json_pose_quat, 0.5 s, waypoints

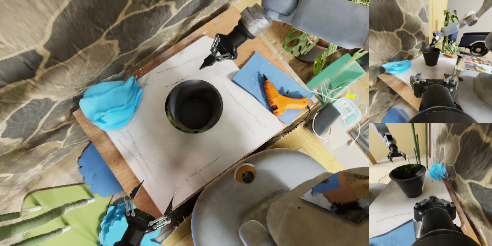R 502 -48 57, -1 81 -59, 100 0 0, 0. L 253 257 104, 49 -77 -42, -84 -54 0, 93. Camera 244 174 1008, 14 -9 -99, -53 -85 0
{"right": {"position": [0.502, -0.048, 0.057], "rotation": [0.323, -0.629, -0.631, -0.320], "gripper": 0.000}, "left": {"position": [0.253, 0.257, 0.104], "rotation": [0.261, 0.739, -0.404, 0.472], "gripper": 0.093}}

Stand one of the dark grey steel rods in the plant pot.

{"right": {"position": [0.489, -0.047, 0.153], "rotation": [0.315, -0.665, -0.601, -0.313]}, "left": {"rotation": [0.261, 0.739, -0.404, 0.471]}}
